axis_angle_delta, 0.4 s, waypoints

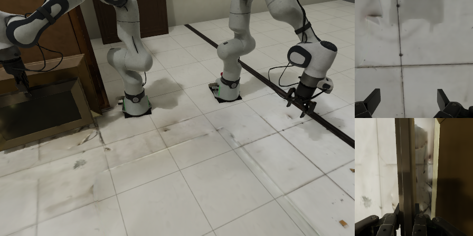R 120 -800 301, 6 1 -100, -98 -16 -6, 22. L 431 459 181, 0 -3 -100, 99 15 0, 87. Camera 1116 -327 899, -73 18 -66, 24 97 0

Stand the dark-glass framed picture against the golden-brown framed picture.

right position: -3.3 -0.1 -0.4; rotation: -0.63 0.62 -0.46 0.7; gripper: 0.0
left position: 0.0 0.0 0.0; rotation: -0.93 -0.21 -0.31 0.2; gripper: 8.8
